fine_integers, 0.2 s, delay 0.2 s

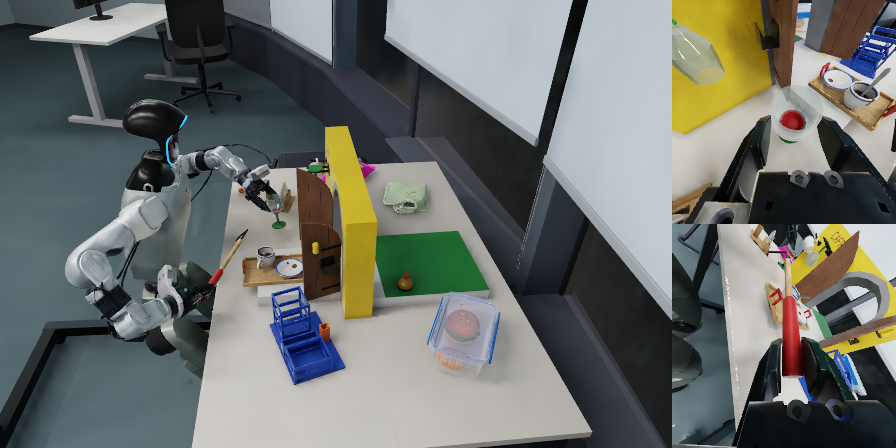R 125 -200 105, 60 75 -27, 64 -26 72, 18. L 275 136 125, 68 -55 -48, -62 -78 1, 47. Camera 367 -1108 909, 6 82 -57, 100 -8 0
12473,-19992,10460,-15959,-18954,-18810,1795,27526,13578,12545,23043,-7993,13639,4680

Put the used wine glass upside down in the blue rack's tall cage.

12791,-15382,7490,-16092,-17490,-15148,0,27543,13593,12543,23051,-8002,13652,250
